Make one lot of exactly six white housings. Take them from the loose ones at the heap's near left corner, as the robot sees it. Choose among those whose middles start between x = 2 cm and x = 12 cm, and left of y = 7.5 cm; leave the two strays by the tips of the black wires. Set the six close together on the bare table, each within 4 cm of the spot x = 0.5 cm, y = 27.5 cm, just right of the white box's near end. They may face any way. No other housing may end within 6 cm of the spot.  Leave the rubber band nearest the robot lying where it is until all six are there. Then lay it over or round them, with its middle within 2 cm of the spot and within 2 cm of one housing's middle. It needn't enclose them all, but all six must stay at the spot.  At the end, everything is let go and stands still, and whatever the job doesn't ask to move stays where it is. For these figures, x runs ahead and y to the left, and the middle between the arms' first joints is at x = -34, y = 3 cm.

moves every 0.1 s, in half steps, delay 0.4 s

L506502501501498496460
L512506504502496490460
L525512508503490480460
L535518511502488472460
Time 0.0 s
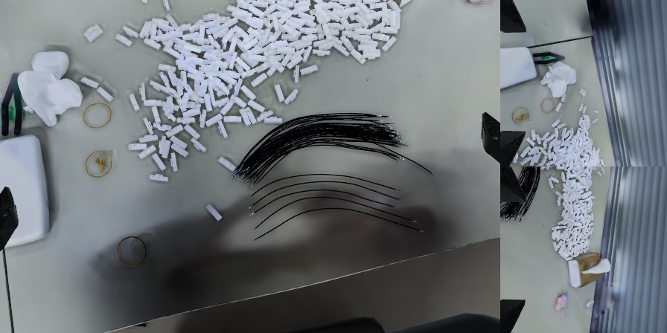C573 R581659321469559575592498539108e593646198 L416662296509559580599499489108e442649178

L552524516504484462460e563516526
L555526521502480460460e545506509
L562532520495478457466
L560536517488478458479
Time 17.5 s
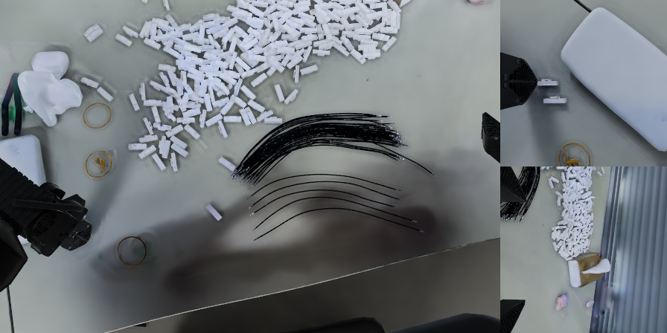C573 R581659321469559575592498539108e593646198 L436707284500600500561500580000e389613219

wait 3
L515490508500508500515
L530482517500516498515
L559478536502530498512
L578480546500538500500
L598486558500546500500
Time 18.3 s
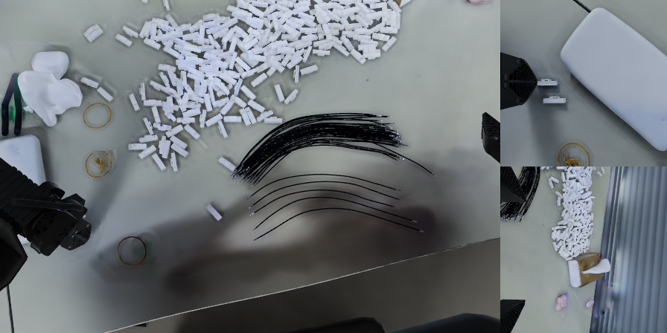C573 R581659321469559575592498539108e593646198 L436707285500600500561500579001e390614220

L601490564502550500500
L598498560502550500500
L588502556500546500500e562498595
L562512542500532500500e549488576
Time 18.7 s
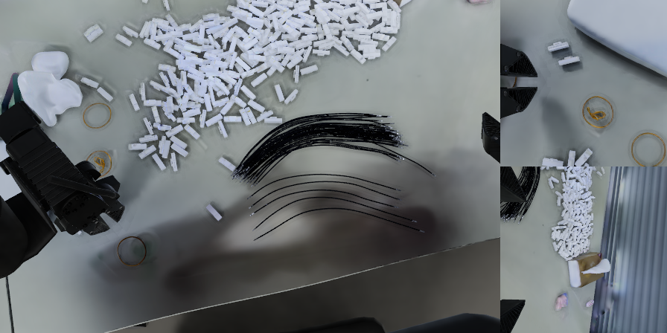C573 R581659321469559575592498539108e593646198 L449703292500600500578500563014e395618229

L541514533502522502500
L514512512500510502500
L508504503
hold
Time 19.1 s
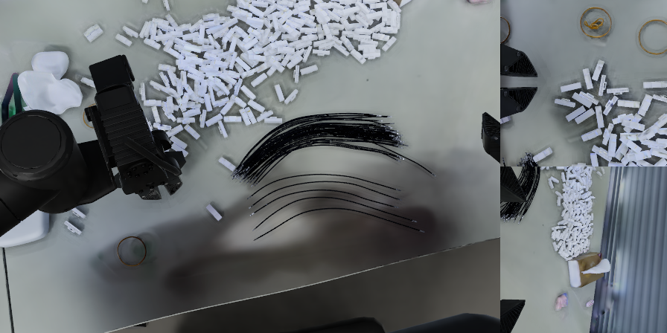C573 R581659321469559575592498539108e593646198 L468703303501600500594499534015e406621246

hold
hold
hold
L497510508
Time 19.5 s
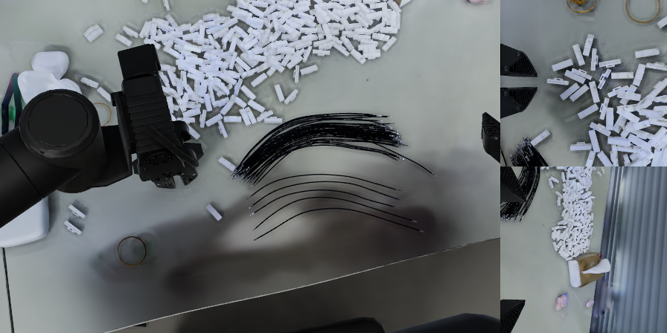C573 R581659321469559575592498539108e593646198 L472704306500600501596499527015e411620252

L493518517
L494522515
L496522510e508490515
L500518502e504488513
L498510502
L499506504
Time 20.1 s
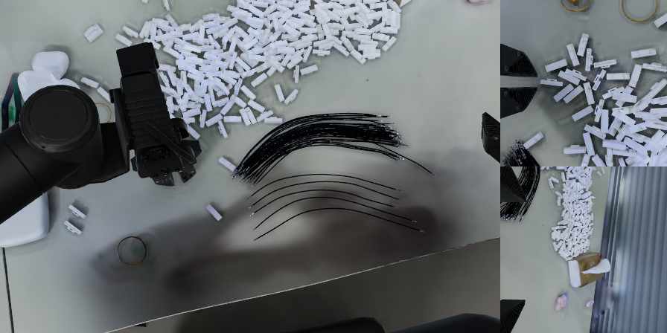C573 R581659321469559575592498539108e593646198 L471707308501600501596499528015e412620252

L501504506
L499502504500502500495
L500502500500502500495
L500502500500500500495
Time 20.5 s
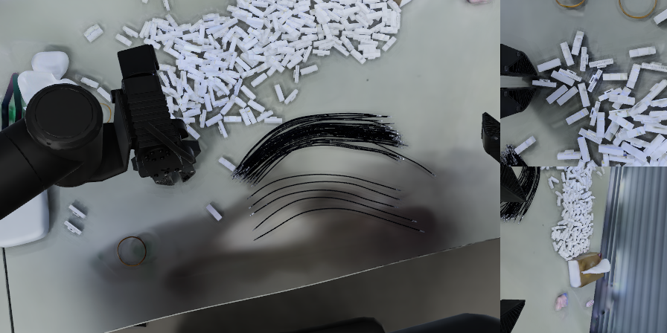C573 R581659321469559575592498539108e593646198 L470710309501600500596499528015e412619254

L500502500500500500495
L500502498500500500495
L500502498500500500495
hold
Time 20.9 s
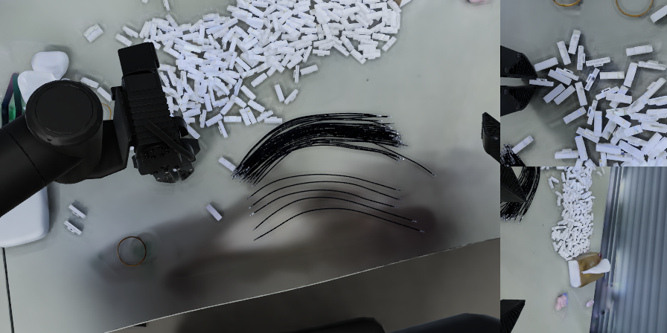C573 R581659321469559575592498539108e593646198 L470710309501600501596499527010e413619255

hold
hold
L500492498500500500507
L500482498
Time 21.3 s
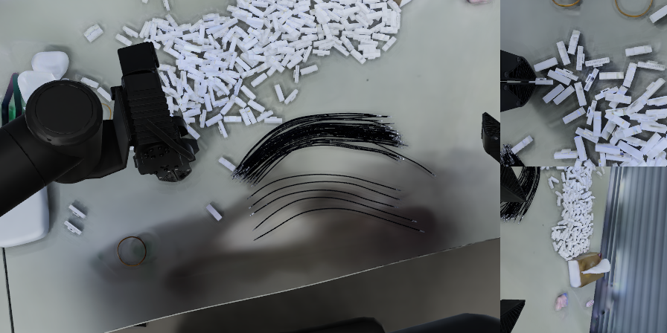C573 R581659321469559575592498539108e593646198 L470710309501600501596499527004e413619255

L500468500e491476509
L499458506e488470510
L496470510
L495488505
L496498501
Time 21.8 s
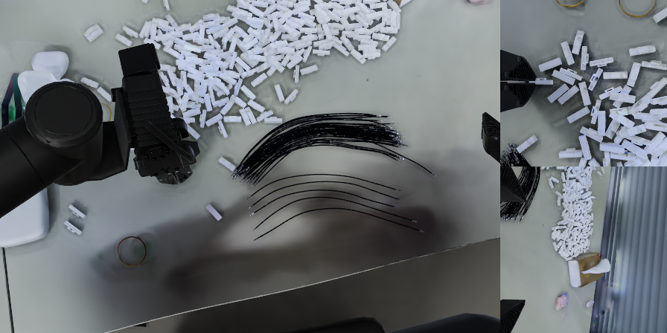C573 R581659321469559575592498539108e593646198 L471708308501600500596499527004e412618254

L498496502
L497496504
L497496504
L498498502
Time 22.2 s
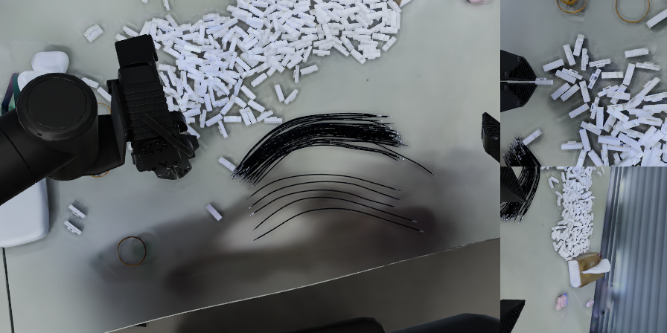C573 R581659321469559575592498539108e593646198 L471704309501600501596499527004e410615255

L498498502
hold
hold
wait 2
L479496489500486500500
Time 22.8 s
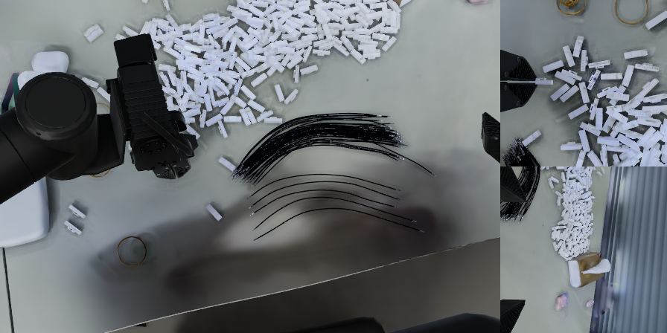C573 R581659321469559575592498539108e593646198 L471704309501600501596499527004e410615255

L459492475500472500500
L430496453498454500500
L414500440498442500500
L409508437498440500500
L418510439498444500500
L439514452500456498500
L455516463500468498500
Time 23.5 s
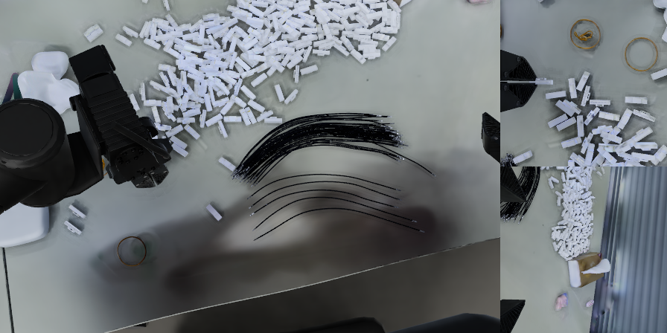C573 R581659321469559575592498539108e593646198 L460702304500600501587499550004e402614246

L477518476498482500500
L490518486500492500500
L499522496
L499530496e503502507
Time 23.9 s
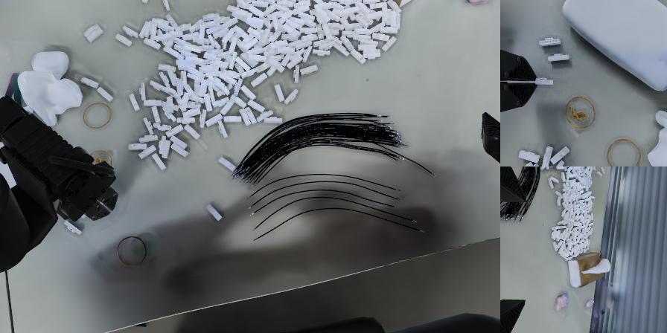C573 R581659321469559575592498539108e593646198 L444704294500600501563499578004e393612232

L501524496498500500514e503500509
L502510498498500500511
L502502502500500500508
hold
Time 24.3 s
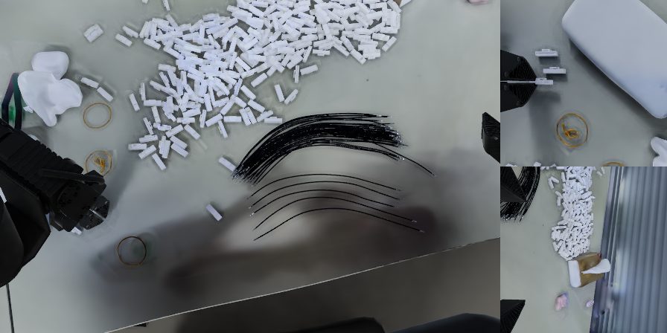C573 R581659321469559575592498539108e593646198 L441708292500600501558499581004e392612229

hold
hold
hold
hold
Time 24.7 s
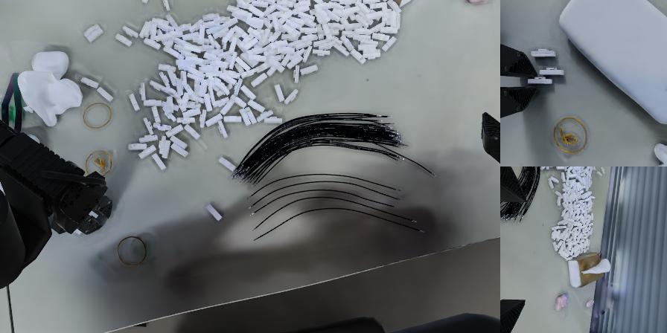C573 R581659321469559575592498539108e593646198 L441710292500600500558500582014e392612230

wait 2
L500488498
L500474498
L517466511500506500500
L531466525502510500500
L565472540502522498500
L583478551502530500500
L592488559502532500500
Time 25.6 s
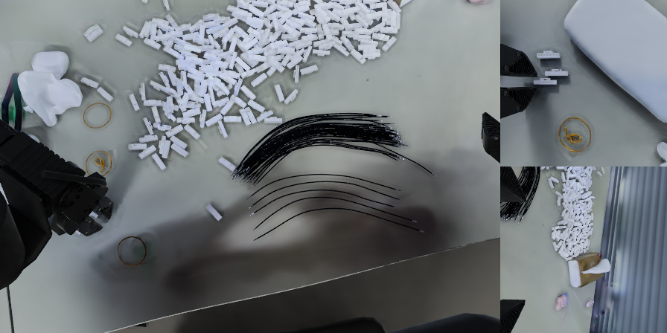C573 R581659321469559575592498539108e593646198 L442707292500600500559500581014e392612231

L590498557500530500500
L566510543500524500500
L548516532500518500500
L518512517500508500500
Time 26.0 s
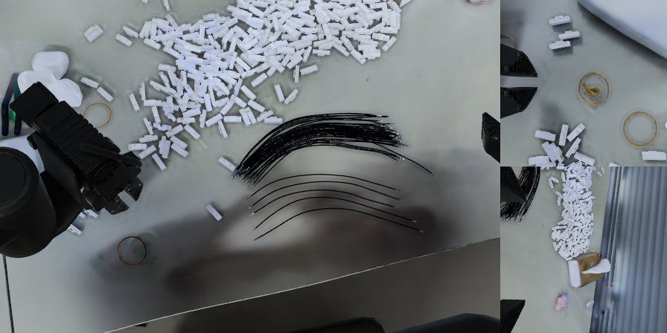C573 R581659321469559575592498539108e593646198 L455703299500600500571500570014e398614240

L507502507e504490513
L497500504e497488506
L495498503
hold
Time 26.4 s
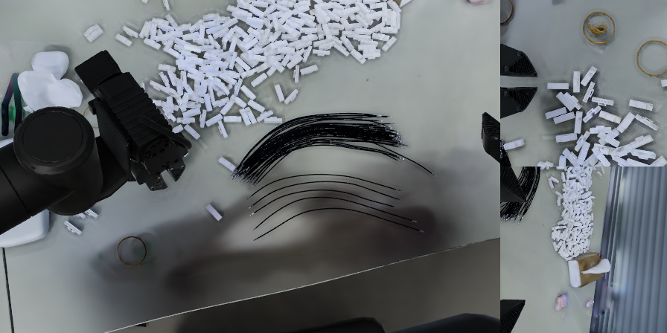C573 R581659321469559575592498539108e593646198 L468705307500600500581500558014e407617250

hold
hold
hold
hold
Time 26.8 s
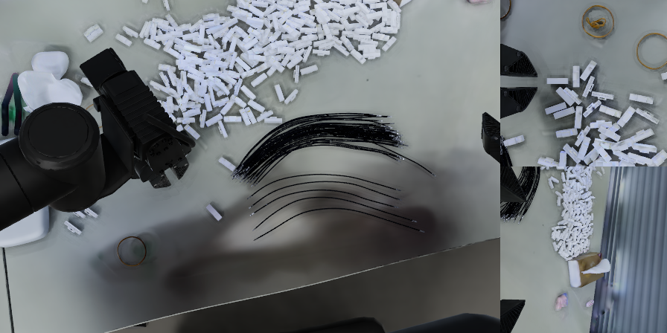C573 R581659321469559575592498539108e593646198 L469705307500600500582500558014e408616252

hold
L492508511
L485516520
L487520516
L495522507
L500520500
L501518496
L503512494500500502495e503494509
L503506494500500502495e501492508
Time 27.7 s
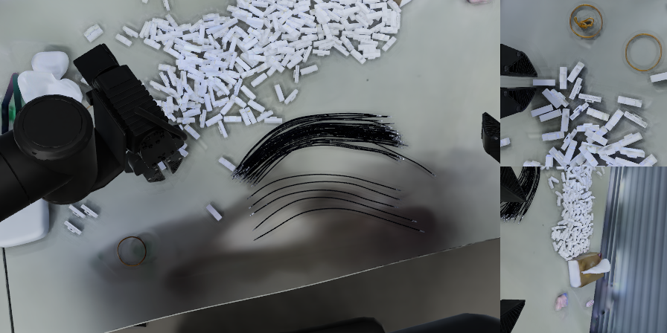C573 R581659321469559575592498539108e593646198 L466708310501600501581499558014e408616253

L503502496500502500495
L505502497500502500495
L503502496500500500495
L503502496498500500495
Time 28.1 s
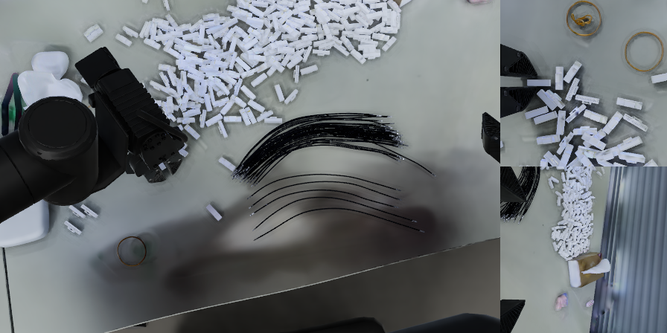C573 R581659321469559575592498539108e593646198 L466710311500600501581500559012e409616253

L502502498498500500495
L500502498500500500495
L500492498500500500507
L500482498
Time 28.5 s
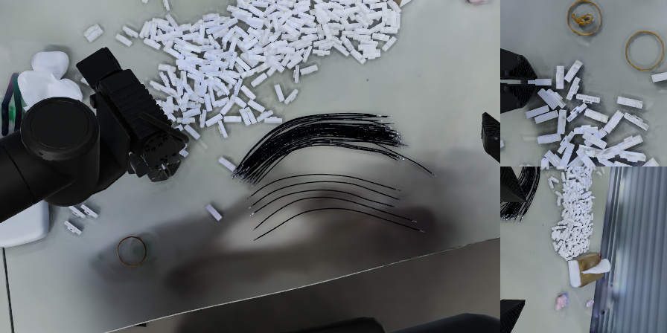C573 R581659321469559575592498539108e593646198 L466710310500600501581499558006e409615254

L498470502
L499460508
L499472508
L499486506
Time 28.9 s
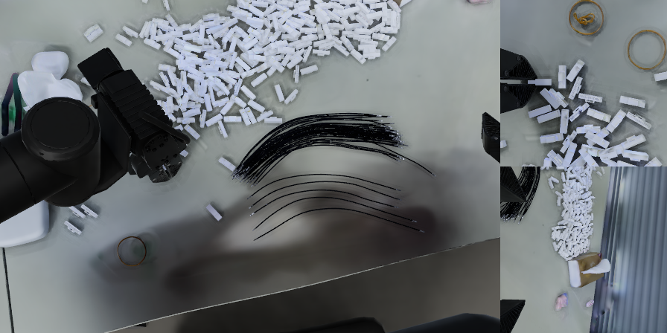C573 R581659321469559575592498539108e593646198 L466709310500600500581500558006e409615254

L497496504
L497496504
L497496504
L499496504
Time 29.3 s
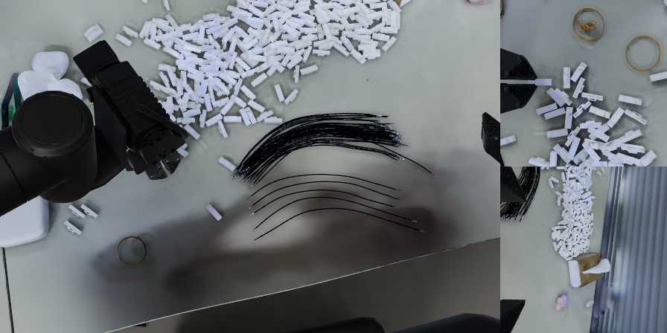C573 R581659321469559575592498539108e593646198 L466705310500600500582500558007e407614254

L499496504
hold
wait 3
L486496486500496500500
L472494473500490500500
